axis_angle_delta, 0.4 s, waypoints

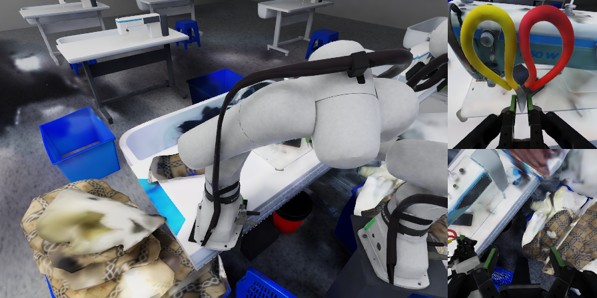R 348 -335 377, 45 0 -89, 0 -100 0, 86. L 356 -33 114, 66 60 -46, 71 -69 12, 17. Camera -525 168 739, 75 15 -64, 20 -98 0

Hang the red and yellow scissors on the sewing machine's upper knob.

left position: -0.2 0.0 -0.1; rotation: -0.40 0.88 -0.25 0.4; gripper: 0.0
